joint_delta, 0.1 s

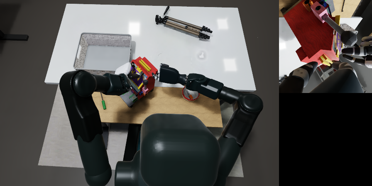R joints -85 -50 84 -3 -67 -3 -18, 496 -6 289, 43 64 -64, -30 77 57, 27, tips -29 57 214, -22 100 207, -28 67 143, -46 80 131, -69 90 130. L joints -126 35 -136 -18 -113 12 53, 522 90 275, 48 -55 -69, 75 66 0, 53, tips 4 54 219, -1 126 214, 16 73 152, 34 84 140, 58 94 142. Camera 22 49 1137, 39 3 -92, 3 -100 -1

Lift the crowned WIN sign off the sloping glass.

R494512502485482516534497t500499500i500501500 L500500499500499499500497t500500500
